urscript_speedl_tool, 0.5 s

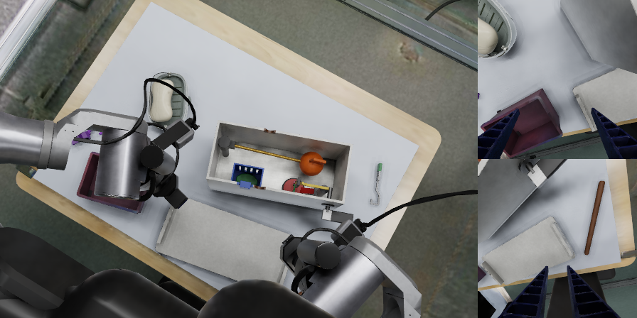R 109 979 -8, -9 99 12, 65 15 -74, 28. L -160 1021 170, 9 99 9, 71 0 -70, 103. Camera 1125, 0 98 20, 100 0 0

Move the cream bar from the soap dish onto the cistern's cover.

speedl(in_tool([0.019, -0.054, -0.061, 0.08, -0.26, 0.61]), a=5) # right
rq_move(182) # right
speedl(in_tool([0.088, -0.093, -0.016, -0.06, -0.01, 0.57]), a=5) # left
rq_move(0) # left
